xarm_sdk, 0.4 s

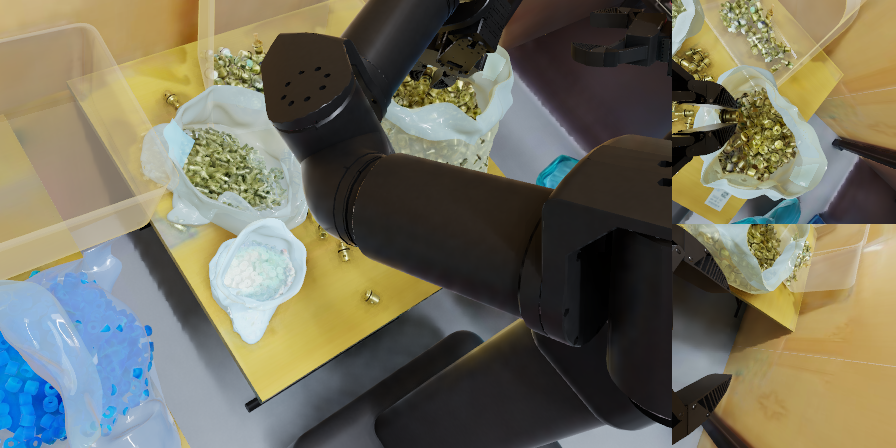R 376 -450 192, 77 29 -56, 36 -93 1, 94. L 404 -119 202, 25 -31 -92, -77 -64 0, 18. Camera 51 522 884, 26 -46 -85, -56 -79 25
right.set_servo_cartesian([375.8, -450.2, 191.7, 179.0, -55.7, 21.9])
right.set_gripper_position(850)
left.set_servo_cartesian([403.5, -119.4, 201.8, 179.9, -23.3, -50.4])
left.set_gripper_position(165)

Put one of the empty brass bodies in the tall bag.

left.set_servo_cartesian([423.0, -146.5, 170.4, 179.8, -24.9, -47.7])
left.set_gripper_position(44)
